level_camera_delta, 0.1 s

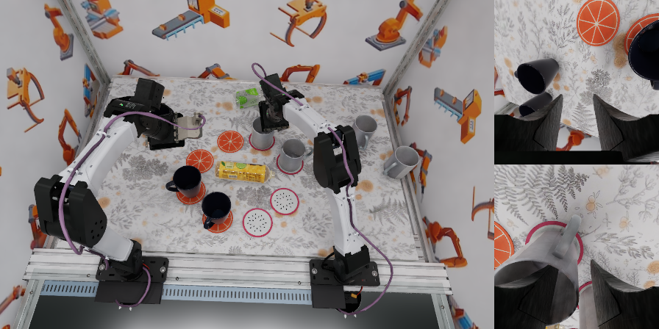R 114 893 654, -5 88 47, 99 -3 15, 41. L -219 771 521, 31 88 36, 9 35 -93, 42. Camera 953, 2 87 49, 100 -3 0

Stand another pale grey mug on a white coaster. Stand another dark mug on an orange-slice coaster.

R506437501511498504501 L479509554491513494500
